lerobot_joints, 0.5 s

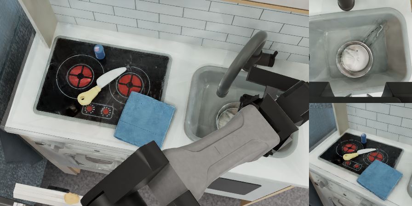R joints -45 121 89 -43 -12 -36, 311 -292 101, 34 -3 -94, -13 -99 -1, 27. Camera 92 -148 905, 32 6 -95, 18 -98 0
{"j1.pos": -44.8, "j2.pos": 120.5, "j3.pos": 89.2, "j4.pos": -43.1, "j5.pos": -12.5, "j6.pos": -35.5, "grip.pos": 36}

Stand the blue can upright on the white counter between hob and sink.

{"j1.pos": -39.3, "j2.pos": 101.2, "j3.pos": 70.1, "j4.pos": -37.1, "j5.pos": -16.6, "j6.pos": -31.9, "grip.pos": 45}
